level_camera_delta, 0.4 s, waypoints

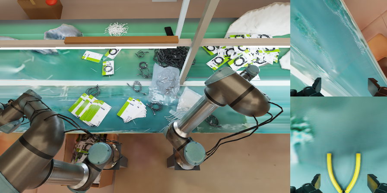R 650 1058 564, 0 100 0, -98 0 21, 87. L -850 847 341, -41 86 29, -58 0 -81, 88. Camera 1089, -1 89 46, 100 1 0

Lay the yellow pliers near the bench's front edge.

R499522501499500500461 L500500500
